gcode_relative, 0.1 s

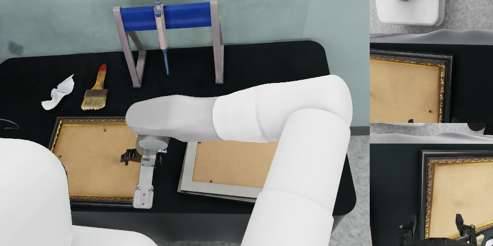R 351 58 74, 7 37 -93, -7 93 37, 69. L 352 371 77, 17 -32 -93, -4 94 -33, 68. Camera 11 -208 875, 50 17 -85, 9 -99 -14

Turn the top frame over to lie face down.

T1 G91 G1 X0.0 Y0.1 Z-1.7 A-0.4 B-0.7 C1.1 S68.9
T2 G91 G1 X-1.4 Y0.1 Z-2.4 A0.3 B-0.3 C-2.2 S69.4
